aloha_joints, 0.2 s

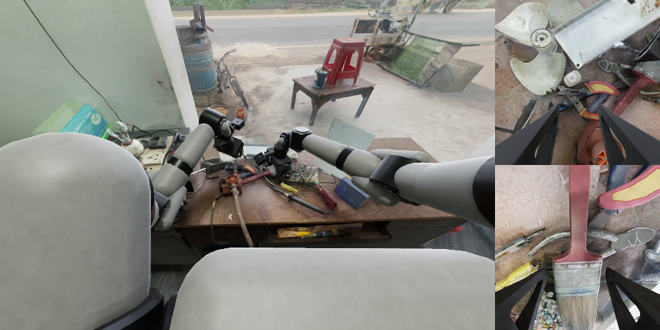R joints -40 14 -46 -66 -39 8 -75, 579 -56 39, -2 10 -99, 92 39 2, 77. L joints -24 20 -20 -98 16 76 -18, 606 116 117, 40 -26 -88, -51 -86 3, 49. Torso joints 678. Base. Camera 64 58 606, 69 1 -72, 1 -100 0
[-0.427, 0.341, -0.356, -1.716, 0.282, 1.325, -0.319, 0.55, -0.701, 0.240, -0.808, -1.150, -0.681, 0.140, -1.316, 0.86, 0.678, 0.000, 0.000, 0.000]

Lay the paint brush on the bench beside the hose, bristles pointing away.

[-0.436, 0.350, -0.364, -1.709, 0.301, 1.321, -0.307, 0.55, -0.699, 0.234, -0.806, -1.142, -0.685, 0.138, -1.313, 0.87, 0.678, 0.000, 0.000, 0.000]
